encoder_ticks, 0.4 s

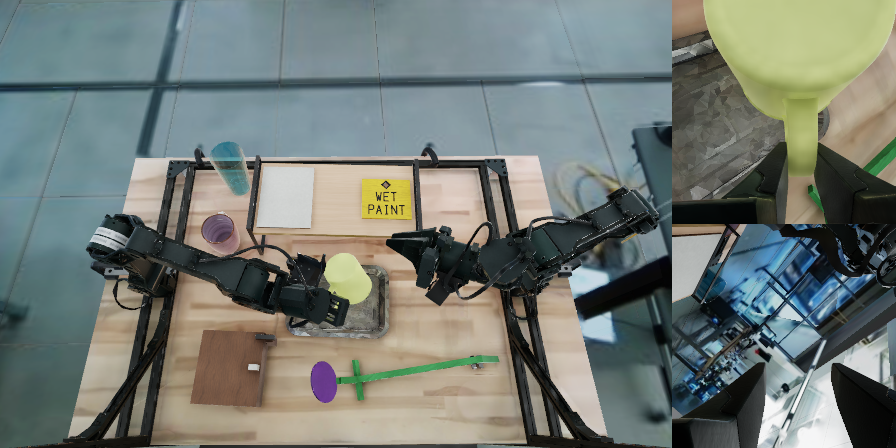R joints 26 66 65 -16 46 -122, -25 -105 378, 37 91 -18, -59 38 71, 34. L joints -18 104 84 -42 -19 -77, -78 19 166, 19 -55 -81, -46 -78 42, 13. Camera -300 -7 1038, 42 1 -91, 0 -100 -1
2342,2799,2791,1865,2568,661,34,1844,3226,3004,1573,1830,1170,13

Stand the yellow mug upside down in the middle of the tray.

2342,2799,2791,1865,2568,661,35,1762,3346,3022,1464,1735,1284,0
